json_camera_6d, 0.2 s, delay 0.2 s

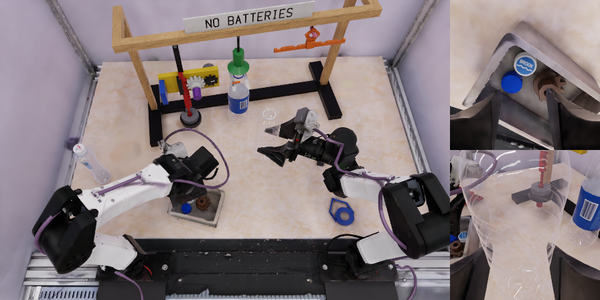R 111 -28 884, -93 -33 15, 36 -82 45, 59. L -108 130 955, -13 11 99, 92 -35 16, 48. Camera 960, -4 -49 -87
{"right": {"position": [0.111, -0.028, 0.884], "rotation": [0.024, -0.471, -0.882, 0.360, -0.819, 0.447], "gripper": 0.059}, "left": {"position": [-0.108, 0.130, 0.955], "rotation": [-0.362, -0.930, 0.057, 0.924, -0.350, 0.157], "gripper": 0.048}}

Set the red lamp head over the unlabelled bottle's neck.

{"right": {"position": [0.111, -0.028, 0.884], "rotation": [0.023, -0.471, -0.882, 0.360, -0.819, 0.447], "gripper": 0.018}, "left": {"position": [-0.165, 0.103, 0.936], "rotation": [-0.295, -0.909, 0.295, 0.954, -0.267, 0.134], "gripper": 0.063}}
